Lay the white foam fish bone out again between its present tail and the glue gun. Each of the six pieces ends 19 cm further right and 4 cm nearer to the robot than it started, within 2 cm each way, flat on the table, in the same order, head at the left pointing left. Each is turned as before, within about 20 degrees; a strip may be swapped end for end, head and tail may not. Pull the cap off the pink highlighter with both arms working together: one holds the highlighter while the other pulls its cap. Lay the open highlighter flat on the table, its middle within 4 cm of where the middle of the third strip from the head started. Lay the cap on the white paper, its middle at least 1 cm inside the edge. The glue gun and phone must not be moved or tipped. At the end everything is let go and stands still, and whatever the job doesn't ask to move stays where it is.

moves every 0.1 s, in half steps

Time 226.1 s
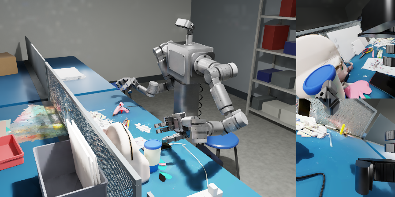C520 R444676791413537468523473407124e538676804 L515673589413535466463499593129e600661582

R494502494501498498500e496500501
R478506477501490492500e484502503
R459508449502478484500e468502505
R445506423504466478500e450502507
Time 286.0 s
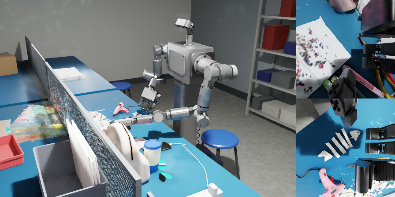C520 R496696723486597520566494575032e508672831 L451708635503600497412501453029e576668645

L497518501
L500516500
L500512500
L496510499
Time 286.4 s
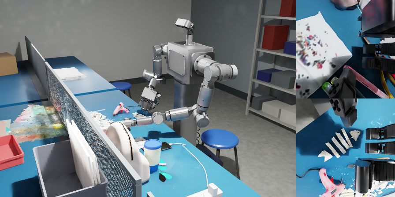C520 R496696723486597520566494575032e508672831 L451711635503600497412501453029e575667646

L493508495
L488504491
L484502490
L483496489490500511500
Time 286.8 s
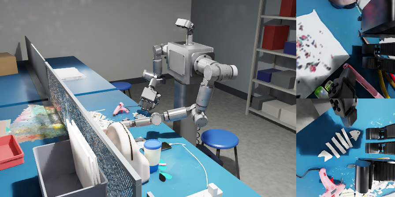C520 R496696723486597520566494575032e508672831 L448711633501600495412499453029e572666646

L481490489482500521500e483480551
L492504497484500520493e487482548
L502518505486502514493
L505520504495500507494
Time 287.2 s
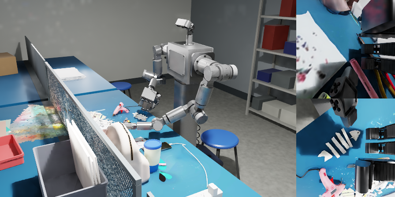C520 R496696723486597520566494575032e508672831 L446712632488598484413482455020e570664653

L503514499
L500510500
L500510500
L500508500500500500495
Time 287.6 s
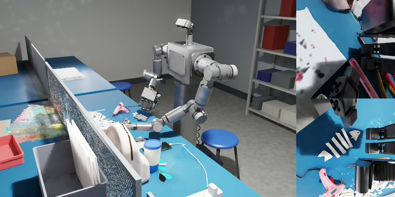C520 R496696723486597520566494575032e508672831 L446713632487598484413481454016e568663653

L502506501500500500495
L502506501500500500493
L502506501
L502506501501500498505
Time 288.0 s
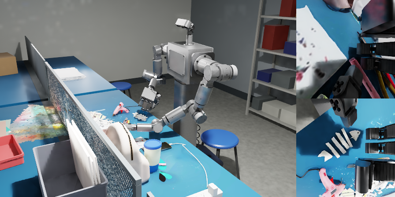C520 R496696723486597520566494575032e508672831 L446714632487598485413481454006e568663653

L503504499501500498505
L503502499
L502502501e497496508
L500498500e499496508
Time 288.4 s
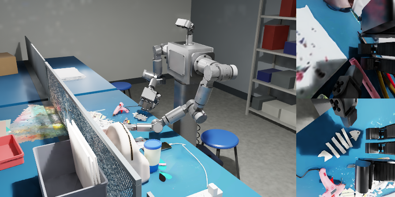C520 R496696723486597520566494575032e508672831 L446714632487598485413482454007e568663653

L500492500
L503484499
L502476501
L500480500
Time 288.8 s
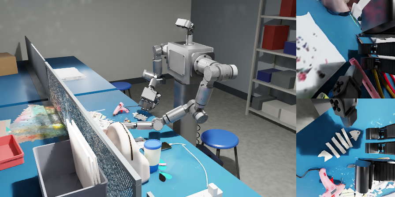C520 R496696723486597520566494575032e508672831 L446710632488598485413482454007e570663654

L502482501
L504476501
L506474502
L506474502
